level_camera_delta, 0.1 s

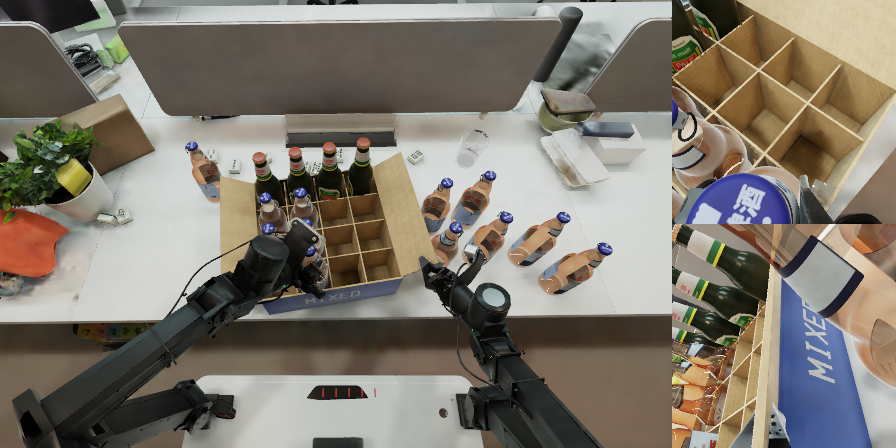R 198 742 313, -49 24 84, 56 82 9, 4. L -53 677 295, 50 64 58, 75 0 -66, 40. Camera 896, 0 87 48, 100 0 0

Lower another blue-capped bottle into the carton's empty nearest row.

R500500500500500500496 L500515501500500499460
